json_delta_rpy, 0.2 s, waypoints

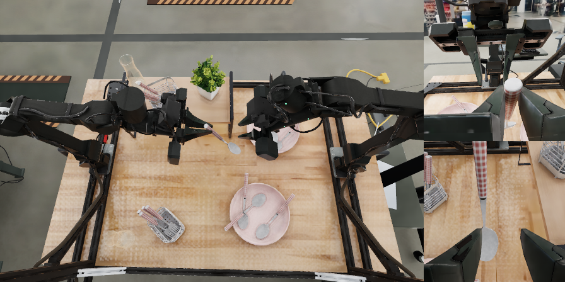R 5 -55 316, 1 72 -69, 100 -2 -1, 33. L -11 36 356, -3 -98 -18, -100 3 1, 11. Camera -271 9 910, 38 3 -92, 2 -100 -2

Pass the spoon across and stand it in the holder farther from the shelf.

{"right": {"position": {"x": 28.7, "y": -17.8, "z": -23.5}, "rotation": {"roll": -7.4, "pitch": 3.0, "yaw": -8.0}, "grip": 0.42}, "left": {"position": {"x": -48.3, "y": 50.5, "z": 8.7}, "rotation": {"roll": 1.5, "pitch": -0.3, "yaw": -6.0}, "grip": 0.00}}
